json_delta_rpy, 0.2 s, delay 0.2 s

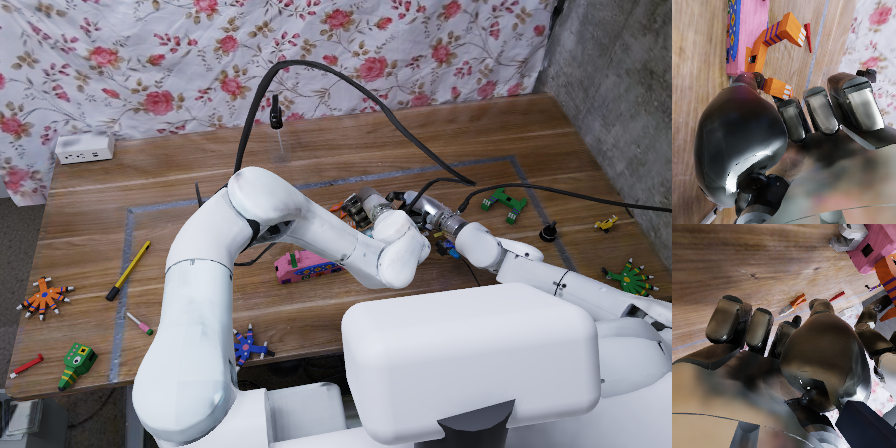R 596 -107 76, 19 82 -53, -97 24 2, 24, tips 2 -155 237, 3 -186 238, 9 -149 145, 31 -152 139, 49 -153 126. L 532 -22 103, 12 57 -81, 99 -14 5, 10, tips -29 161 222, -29 181 220, -17 158 128, 3 162 122, 21 171 111. Camera -174 120 1060, 61 -9 -78, -15 -99 0

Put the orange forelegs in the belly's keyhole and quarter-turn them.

{"right": {"grip": 0.23}, "left": {"position": {"x": -4.7, "y": 0.6, "z": -0.1}, "rotation": {"roll": -0.2, "pitch": 0.0, "yaw": -7.3}, "grip": 0.00}}
